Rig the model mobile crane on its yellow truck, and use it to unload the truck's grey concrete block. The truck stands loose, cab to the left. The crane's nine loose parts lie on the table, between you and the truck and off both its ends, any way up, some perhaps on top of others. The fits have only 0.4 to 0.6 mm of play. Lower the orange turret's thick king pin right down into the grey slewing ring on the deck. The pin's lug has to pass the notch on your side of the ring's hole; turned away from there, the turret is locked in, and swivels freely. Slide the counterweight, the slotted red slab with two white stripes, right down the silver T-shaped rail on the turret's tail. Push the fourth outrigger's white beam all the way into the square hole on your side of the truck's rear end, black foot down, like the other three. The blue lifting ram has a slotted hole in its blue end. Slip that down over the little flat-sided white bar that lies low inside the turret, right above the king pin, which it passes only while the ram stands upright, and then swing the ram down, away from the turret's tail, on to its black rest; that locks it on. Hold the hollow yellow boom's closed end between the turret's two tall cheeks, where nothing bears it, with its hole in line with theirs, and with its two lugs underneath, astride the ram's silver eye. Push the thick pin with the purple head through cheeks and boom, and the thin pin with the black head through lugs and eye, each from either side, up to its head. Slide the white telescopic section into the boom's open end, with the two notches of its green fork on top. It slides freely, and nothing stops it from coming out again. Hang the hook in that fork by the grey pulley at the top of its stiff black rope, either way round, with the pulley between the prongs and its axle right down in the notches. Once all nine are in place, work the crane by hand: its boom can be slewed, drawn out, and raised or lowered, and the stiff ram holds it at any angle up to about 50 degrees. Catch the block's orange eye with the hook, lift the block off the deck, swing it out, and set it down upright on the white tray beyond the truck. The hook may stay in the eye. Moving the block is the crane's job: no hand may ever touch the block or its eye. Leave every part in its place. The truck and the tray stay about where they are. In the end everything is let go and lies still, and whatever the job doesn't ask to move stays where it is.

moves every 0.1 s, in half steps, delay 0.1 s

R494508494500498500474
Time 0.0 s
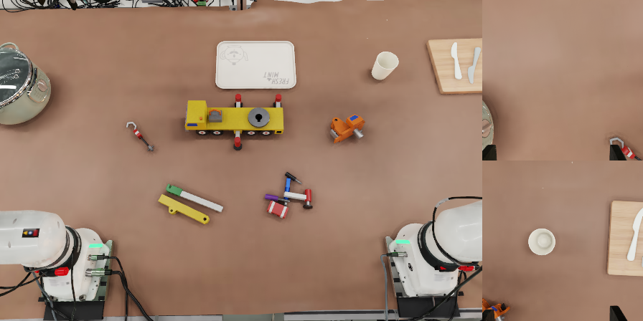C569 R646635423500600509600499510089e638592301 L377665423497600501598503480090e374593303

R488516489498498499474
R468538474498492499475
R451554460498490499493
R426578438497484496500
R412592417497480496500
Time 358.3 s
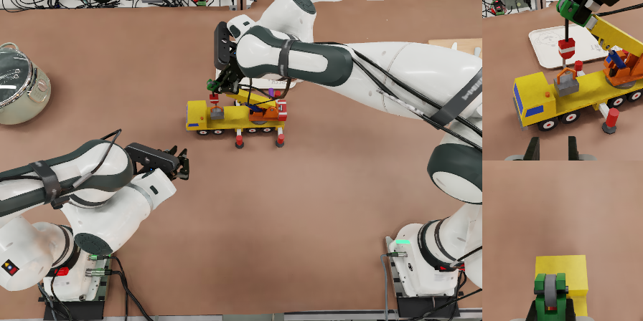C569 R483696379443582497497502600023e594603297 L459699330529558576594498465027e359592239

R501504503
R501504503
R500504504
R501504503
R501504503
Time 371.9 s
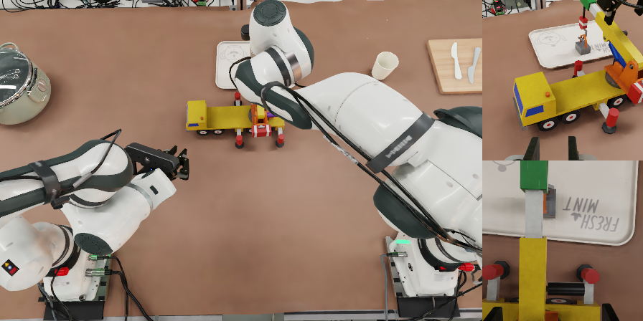C569 R520713397503598522599495510079e579613285 L459699330529558576594498465027e359592239

R498498478496492507500
R498500478496492507500
R498498478497494505500
R499498484498496504500
R500496491
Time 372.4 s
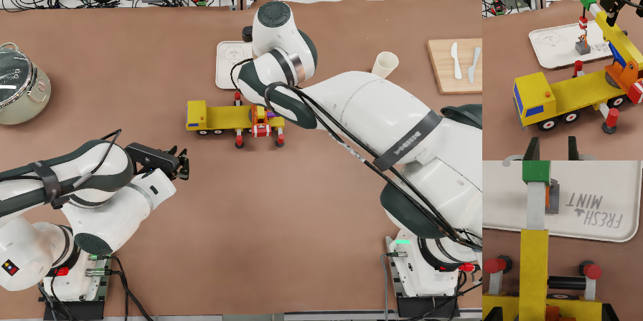C569 R520713394500598521599497512079e580611285 L459699330529558576594498465027e359592239

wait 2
R500502504
R499504506
R499504506
R499502506
R499502506
R499502506
R499502506
R499502506
R498514508500500500500
R499526511
R497550514498500499500
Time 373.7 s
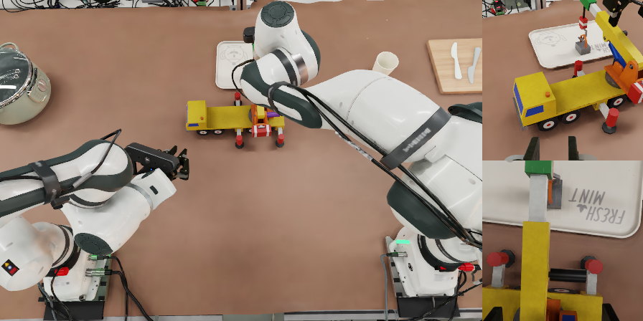C569 R520713393499598520599498513079e581610285 L459699330529558576594498465027e359592239

R497570519
R496574520
R493570521
R490552519
R487534516497502505500
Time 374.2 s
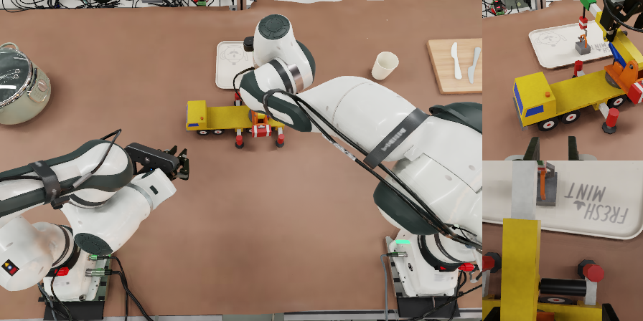C569 R521725395502598520599495513079e578614288 L459699330529558576594498465027e359592239

R485516512497502505500
R485506510496502507500
R485502508496500507500
R486502506496500507500
R486502504495500504500
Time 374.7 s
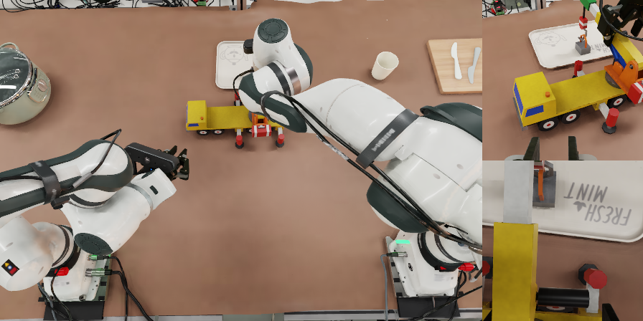C569 R521727396502598520599496513079e576616289 L459699330529558576594498465027e359592239

R488502505495502504500
R491502504
R495504504
hold
hold
